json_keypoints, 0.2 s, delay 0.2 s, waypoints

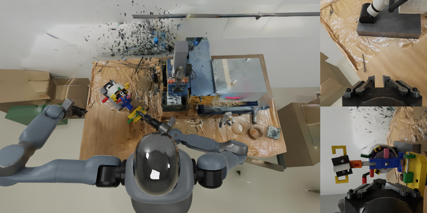R 368 141 200, 59 80 -13, -7 -10 -99, 0. L 412 507 112, 38 -18 -91, -61 -78 -10, 18. Camera -16 -15 1283, 36 1 -93, -1 -100 -1
{"right": {"points": [297.6, 45.4, 215.4, 368.8, 142.4, 210.1, 367.3, 140.3, 190.3]}, "left": {"points": [366.8, 529.0, 221.2, 400.7, 492.3, 110.5, 424.1, 522.0, 114.3]}}

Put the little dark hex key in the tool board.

{"right": {"points": [296.6, 47.0, 216.8, 368.6, 143.3, 210.8, 366.9, 141.3, 191.0]}, "left": {"points": [376.6, 548.5, 202.2, 414.7, 508.1, 94.1, 435.7, 540.0, 96.4]}}
